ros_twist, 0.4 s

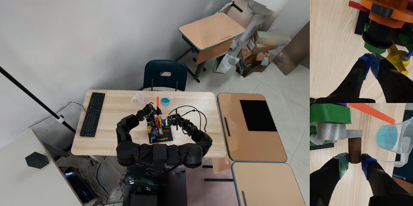R 381 -104 85, 57 45 -69, 73 11 67, 17. L 329 64 119, 1 0 -100, -91 -40 -1, 0. Camera -172 31 1268, 50 0 -87, 3 -100 2

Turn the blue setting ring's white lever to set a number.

right_twist: {linear: {x: 0.002, y: 0.000, z: 0.000}, angular: {x: 0.00, y: 0.00, z: 0.00}}
right_gripper: {position: 0.000}
left_twist: {linear: {x: 0.000, y: 0.000, z: 0.000}, angular: {x: 0.00, y: 0.00, z: 0.00}}
left_gripper: {position: 0.000}
